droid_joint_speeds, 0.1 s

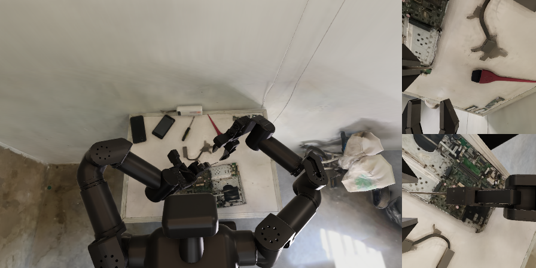R joints -64 -50 71 -99 -18 8 85, 394 -122 146, -35 46 -82, 80 60 -1, 44. L joints -110 21 -130 -140 -149 -46 -13, 342 -64 131, 41 -63 -66, 37 -55 75, 4. Camera 47 -40 1247, 38 0 -92, -4 -100 -1

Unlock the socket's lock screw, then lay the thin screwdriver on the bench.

[-0.01, -0.09, -0.03, 0.01, -0.04, -0.08, 0.06, 0.58, -0.47, -0.06, -0.02, 0.01, 0.03, 0.44, 0.76, 1.00]
